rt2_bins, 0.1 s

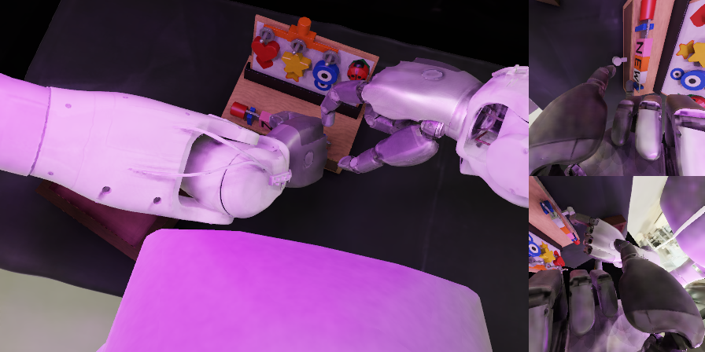R 386 -28 269, -24 44 -87, -87 -49 -1, 44, tips -52 -69 200, -49 -122 199, -26 -77 97, -6 -78 92, 12 -86 82. L 408 46 119, 41 29 -87, 57 -82 0, 31, tips -48 76 195, -45 118 195, -27 81 95, -5 83 90, 13 89 80. Camera 174 24 794, 27 6 -96, 21 -98 0

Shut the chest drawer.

0 128 128 128 128 128 128 133 128 128 128 128 128 128 128 128 128 128 128 128 128 128 128 138 147 133 128 128 128 168 128 128 128 128 128 128 128 128 128 128 128 128 128 128 128
